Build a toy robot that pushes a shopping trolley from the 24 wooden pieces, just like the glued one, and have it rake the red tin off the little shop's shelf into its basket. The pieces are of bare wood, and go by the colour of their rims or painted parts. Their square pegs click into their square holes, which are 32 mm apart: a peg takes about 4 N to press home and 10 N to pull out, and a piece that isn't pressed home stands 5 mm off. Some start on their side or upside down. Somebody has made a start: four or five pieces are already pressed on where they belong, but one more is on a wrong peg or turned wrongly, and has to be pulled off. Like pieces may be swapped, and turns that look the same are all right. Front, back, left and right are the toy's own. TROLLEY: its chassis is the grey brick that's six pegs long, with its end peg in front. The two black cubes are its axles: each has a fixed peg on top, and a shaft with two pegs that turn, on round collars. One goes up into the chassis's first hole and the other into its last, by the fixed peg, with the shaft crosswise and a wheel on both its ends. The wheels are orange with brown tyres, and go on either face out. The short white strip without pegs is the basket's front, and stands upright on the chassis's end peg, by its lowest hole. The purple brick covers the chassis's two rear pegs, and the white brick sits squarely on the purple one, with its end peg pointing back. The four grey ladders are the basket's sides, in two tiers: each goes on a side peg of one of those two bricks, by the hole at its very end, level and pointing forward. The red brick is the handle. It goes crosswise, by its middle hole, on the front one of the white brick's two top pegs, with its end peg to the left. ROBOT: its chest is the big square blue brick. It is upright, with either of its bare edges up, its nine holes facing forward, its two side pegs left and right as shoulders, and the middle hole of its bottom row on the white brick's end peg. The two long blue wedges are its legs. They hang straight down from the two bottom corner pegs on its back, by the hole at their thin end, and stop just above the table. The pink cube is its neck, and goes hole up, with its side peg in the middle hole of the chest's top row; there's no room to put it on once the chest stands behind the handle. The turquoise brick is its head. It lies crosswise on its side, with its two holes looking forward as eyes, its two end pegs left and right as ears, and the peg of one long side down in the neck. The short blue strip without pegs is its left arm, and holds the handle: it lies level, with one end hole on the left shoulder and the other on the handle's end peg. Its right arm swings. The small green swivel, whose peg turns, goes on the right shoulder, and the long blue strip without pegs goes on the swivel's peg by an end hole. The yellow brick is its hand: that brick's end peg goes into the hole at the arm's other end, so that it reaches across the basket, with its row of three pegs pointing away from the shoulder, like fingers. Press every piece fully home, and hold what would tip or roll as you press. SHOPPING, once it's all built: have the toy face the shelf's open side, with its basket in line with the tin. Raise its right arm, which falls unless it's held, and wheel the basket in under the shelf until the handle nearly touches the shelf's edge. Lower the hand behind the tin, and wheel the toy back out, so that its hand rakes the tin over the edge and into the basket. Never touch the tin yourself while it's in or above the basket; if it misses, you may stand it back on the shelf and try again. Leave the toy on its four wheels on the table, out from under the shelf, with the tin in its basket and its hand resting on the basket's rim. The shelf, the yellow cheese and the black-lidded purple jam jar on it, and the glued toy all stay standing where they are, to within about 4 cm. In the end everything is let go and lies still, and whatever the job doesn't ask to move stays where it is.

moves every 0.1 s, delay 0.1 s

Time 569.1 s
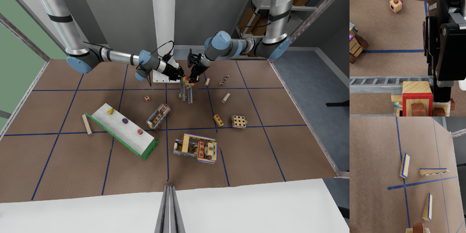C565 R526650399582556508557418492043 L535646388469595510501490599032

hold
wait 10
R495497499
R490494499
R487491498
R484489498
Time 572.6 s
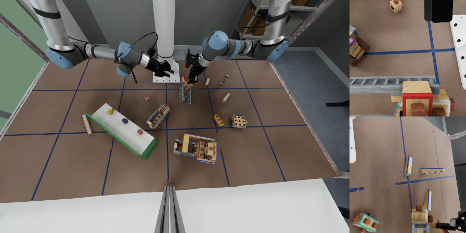C565 R501637395582556508557418492042 L532646386472596510505491600032

R481492496 L490498488498504497490
R481493496 L490498487498504496490
R481493495 L490498487498505496490
R479493495 L490498486497505495490
R478492495 L489498486497506495490
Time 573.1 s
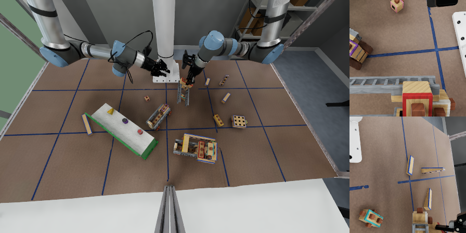C565 R495635393582556508557418492042 L529645383477597509509493599032

R477492495 L489498486497506494490
R477492495 L489498486497506494490
R477492494 L488498486497506494490
R481493495 L490499489498505495490
R481493495 L490499489498506495490
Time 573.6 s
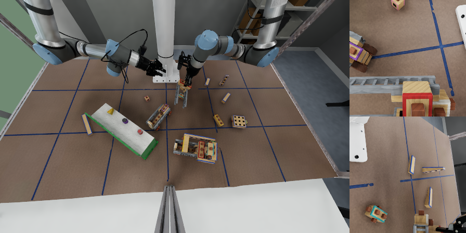C565 R488633392582556508557418492042 L525645378483598507515495599032

R481493495 L491499489498506495490
R479493495 L490499489497506495490
R478493495 L490499489497506495490
R477493494 L490499489497506495490
R477493494 L490498489497506495490
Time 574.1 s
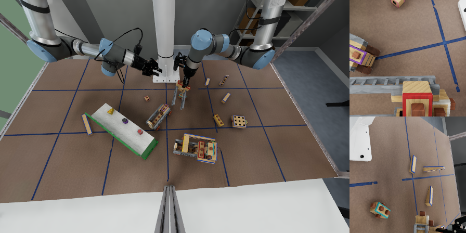C565 R482632390582556508557418492042 L523645375488599506520497598032

R477493494 L490498488497507494490
R481494495 L491499490498506495490
R481493495 L491499490498506495490
R480493495 L491499490498506495490
R479493495 L491499490497506495490
